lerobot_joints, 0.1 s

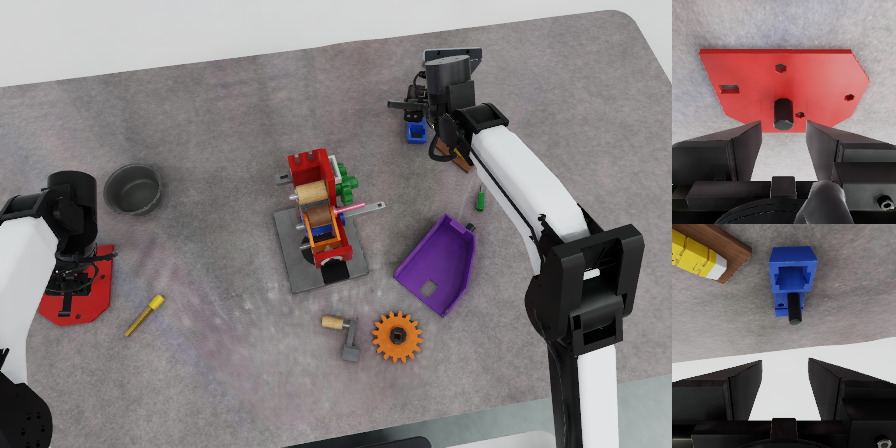R joints 7 141 121 -23 13 16, 645 -254 98, 74 -14 -66, 22 97 5, 38. L joints 2 127 102 -61 -30 -85, 435 401 45, 1 50 -87, -100 3 0, 36. Camera 162 1 748, 38 -6 -92, -16 -99 0
{"right_j1.pos": 7.1, "right_j2.pos": 140.8, "right_j3.pos": 120.8, "right_j4.pos": -23.3, "right_j5.pos": 13.3, "right_j6.pos": 15.7, "right_grip.pos": 42, "left_j1.pos": 2.4, "left_j2.pos": 127.1, "left_j3.pos": 101.5, "left_j4.pos": -60.9, "left_j5.pos": -30.2, "left_j6.pos": -85.3, "left_grip.pos": 39}

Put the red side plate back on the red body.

{"right_j1.pos": 7.1, "right_j2.pos": 140.8, "right_j3.pos": 120.8, "right_j4.pos": -23.3, "right_j5.pos": 13.3, "right_j6.pos": 15.7, "right_grip.pos": 41, "left_j1.pos": 3.2, "left_j2.pos": 127.7, "left_j3.pos": 100.1, "left_j4.pos": -58.5, "left_j5.pos": -30.3, "left_j6.pos": -84.2, "left_grip.pos": 40}
